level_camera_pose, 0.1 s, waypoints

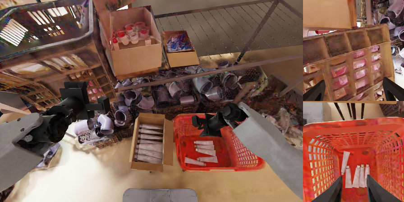R 242 698 250, -35 94 -3, 4 5 100, 33. L -220 435 294, 7 56 82, 4 82 -57, 78. Base. Head 0 58. Camera 1421, 0 85 52, 100 0 0
R560675313465594497504505600033 L445609324507556582504582443078 B500500500 E500500

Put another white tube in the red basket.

R554674310467594493502508600034 L445609323507556583505583444077 B499500499
